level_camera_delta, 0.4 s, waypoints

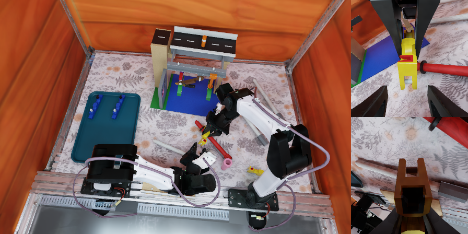R 142 827 359, -50 84 -22, 83 39 -41, 18. L 111 826 295, 31 26 91, 81 42 -40, 43. Camera 940, 1 88 47, 100 -2 0

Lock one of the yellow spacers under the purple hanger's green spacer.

R500500500499500500482 L503509510497503499501
